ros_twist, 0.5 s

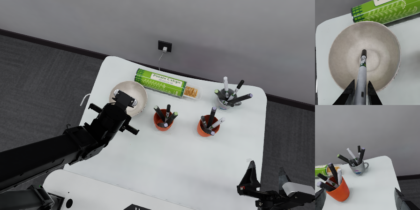R 241 -287 203, 98 8 -20, 3 -97 -23, 88. L 338 170 111, 69 -1 -73, -27 -94 -24, 16. Camera 154 0 780, 32 7 -94, 22 -98 0

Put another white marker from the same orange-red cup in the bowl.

right_twist: {linear: {x: 0.000, y: 0.000, z: 0.000}, angular: {x: 0.00, y: 0.00, z: 0.00}}
right_gripper: {position: 0.088}
left_twist: {linear: {x: -0.002, y: 0.000, z: -0.006}, angular: {x: -0.01, y: 0.00, z: 0.01}}
left_gripper: {position: 0.030}
